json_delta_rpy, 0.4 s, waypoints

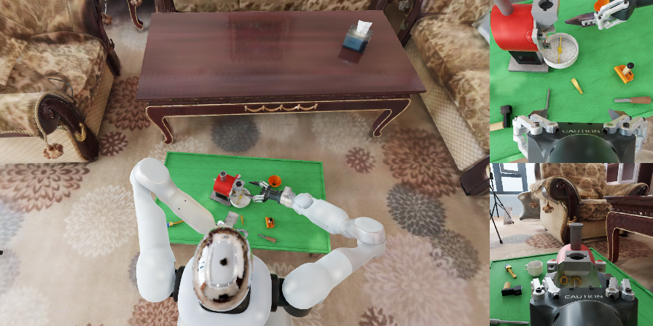R 506 -31 392, 31 91 -26, 95 -32 1, 68. L 303 13 377, 42 -11 -90, -28 -96 -1, 101. Camera -85 -34 1651, 51 2 -86, 8 -100 2

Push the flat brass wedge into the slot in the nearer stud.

{"right": {"position": {"x": -4.3, "y": -23.1, "z": 9.2}, "rotation": {"roll": -0.2, "pitch": 0.1, "yaw": -0.1}, "grip": 0.69}, "left": {"position": {"x": 10.5, "y": -2.9, "z": -9.9}, "rotation": {"roll": 0.2, "pitch": 3.0, "yaw": 3.4}, "grip": 0.60}}
